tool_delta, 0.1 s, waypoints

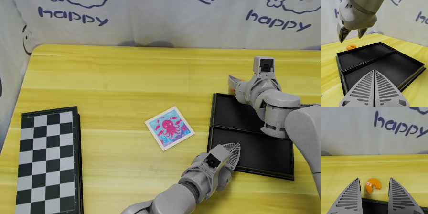R 258 800 569, 3 68 73, 100 0 -4, 81. L 214 843 362, 61 46 65, 72 0 -69, 0. Camera 861, 0 86 51, 100 0 0

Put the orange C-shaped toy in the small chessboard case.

R502494504500500500501 L496499501500499499500
